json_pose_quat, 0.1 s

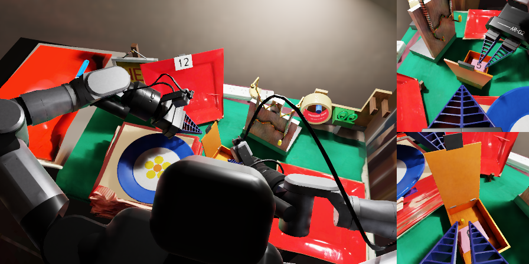R 355 -20 58, 55 64 -54, 75 -66 0, 20. L 406 75 116, 7 -84 -54, -100 -9 0, 0. Camera -76 -40 843, 55 13 -83, 24 -97 0
{"right": {"position": [0.355, -0.020, 0.058], "rotation": [0.200, -0.798, -0.363, -0.437], "gripper": 0.020}, "left": {"position": [0.406, 0.075, 0.116], "rotation": [0.325, 0.646, -0.592, 0.355], "gripper": 0.000}}

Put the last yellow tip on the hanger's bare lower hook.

{"right": {"position": [0.352, -0.015, 0.057], "rotation": [0.199, -0.797, -0.366, -0.437]}}
